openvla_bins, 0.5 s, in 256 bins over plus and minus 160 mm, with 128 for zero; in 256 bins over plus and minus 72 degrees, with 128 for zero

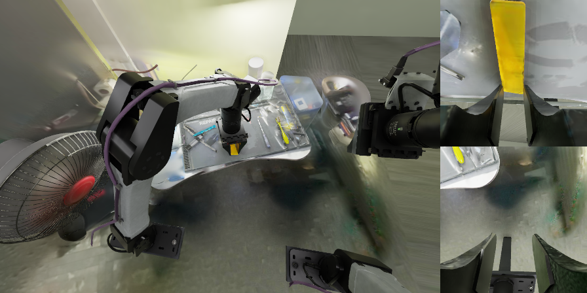R 325 2 397, 13 -5 99, 99 7 -13, 45. L 46 12 606, 5 48 87, 98 -19 5, 25. Camera 564, -8 -44 -90

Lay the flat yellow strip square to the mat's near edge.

128 128 128 128 128 128 131 129 128 128 128 128 128 108
